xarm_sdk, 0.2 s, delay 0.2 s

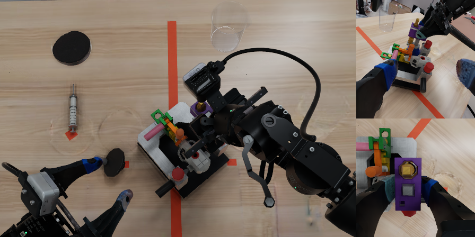R 345 -60 140, 39 30 -87, 62 -79 0, 26. L 234 88 209, 62 -77 -14, -71 -63 32, 69. Camera 129 -4 816, 30 -1 -95, -4 -100 0
right.set_servo_cartesian([345.0, -60.0, 140.4, 179.7, -29.3, 38.2])
right.set_gripper_position(233)
left.set_servo_cartesian([233.8, 87.7, 209.2, 114.0, -69.6, 16.3])
left.set_gripper_position(618)

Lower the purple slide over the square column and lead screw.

right.set_servo_cartesian([344.6, -60.0, 140.5, 179.7, -29.3, 38.3])
right.set_gripper_position(389)
left.set_servo_cartesian([233.7, 87.6, 209.2, 113.9, -69.6, 16.3])
left.set_gripper_position(631)
